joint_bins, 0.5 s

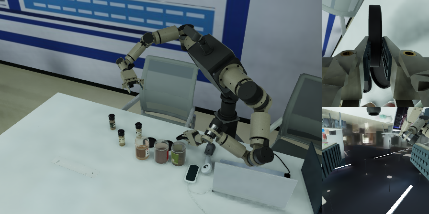R joints 26 90 125 31 49 71 59, 514 9 319, -6 99 -15, -100 -6 1, 75. L joints 13 43 114 108 74 85 121, 301 247 89, 0 -81 -59, -23 57 -79, 12. Camera 927 1531 1276, -29 -77 -56, -94 35 0

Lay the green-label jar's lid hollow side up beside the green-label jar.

128 128 128 128 128 128 128 255 133 110 144 115 106 104 199 0
